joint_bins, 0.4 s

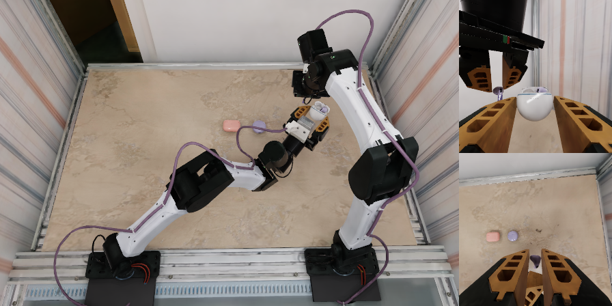R joints 15 105 107 -64 10 18, 434 -214 236, 48 -5 -88, -10 -99 0, 15. L joints -60 145 94 73 -18 5, 365 -242 213, 70 -62 36, -67 -74 1, 49. Camera -177 17 950, 49 -1 -87, -2 -100 1

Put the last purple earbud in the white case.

128 128 128 128 128 128 29 128 128 128 128 129 128 17
